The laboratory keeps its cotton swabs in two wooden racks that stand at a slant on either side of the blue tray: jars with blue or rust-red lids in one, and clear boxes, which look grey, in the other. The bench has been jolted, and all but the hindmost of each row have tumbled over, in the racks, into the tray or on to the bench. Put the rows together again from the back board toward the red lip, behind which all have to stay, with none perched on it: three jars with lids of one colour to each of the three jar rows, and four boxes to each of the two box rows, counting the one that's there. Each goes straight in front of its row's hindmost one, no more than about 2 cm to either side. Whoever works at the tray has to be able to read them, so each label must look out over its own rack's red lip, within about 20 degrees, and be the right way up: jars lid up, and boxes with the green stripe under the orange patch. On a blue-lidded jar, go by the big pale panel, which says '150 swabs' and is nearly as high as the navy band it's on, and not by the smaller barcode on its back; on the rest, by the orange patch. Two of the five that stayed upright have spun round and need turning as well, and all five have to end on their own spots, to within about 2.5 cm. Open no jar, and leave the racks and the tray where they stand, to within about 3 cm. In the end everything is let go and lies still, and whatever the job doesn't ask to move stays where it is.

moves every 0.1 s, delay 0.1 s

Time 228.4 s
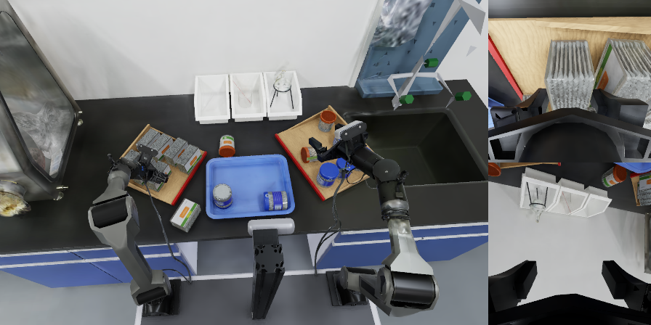C556 R560673390453532582413502450083 L417744400520586547409499541055

hold
L501490499
L501480499
L496466498501498502500
L489454498502496505500
L476458495503492509530
L466467492504488513530
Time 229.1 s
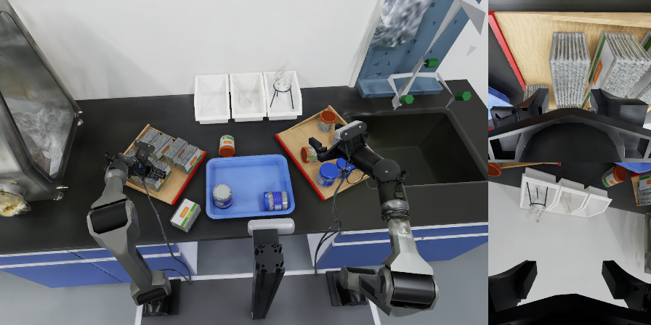C556 R560673390453532582413502450083 L414734399516586548407496538068

L469479494504489511517
L466484493506488513500
L461486491507487515500
L467488494507489513500
L464485493509489515500
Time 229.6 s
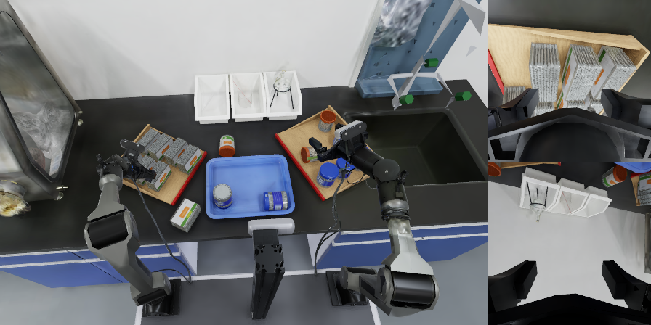C556 R560673390454532582413502450083 L402728393495586551404481523084

L460483491511488517500
L467484494510491515500
L468481493513492516500
L468478491516492518500
L475474489521495518500
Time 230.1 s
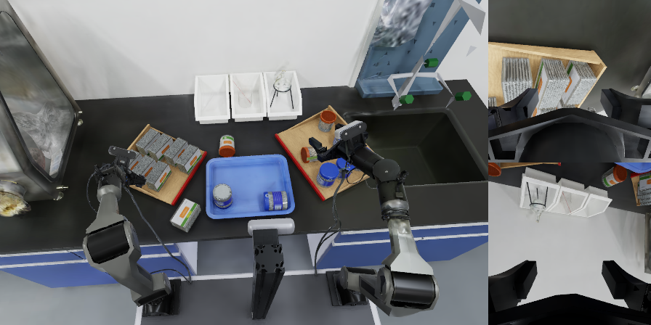C556 R560673390454532582413502450083 L393726387476580556406466508084

L482471489525500518500
L503472491526508513500
L520474493526514509500
L533481495521518503500
L544488496517521498500
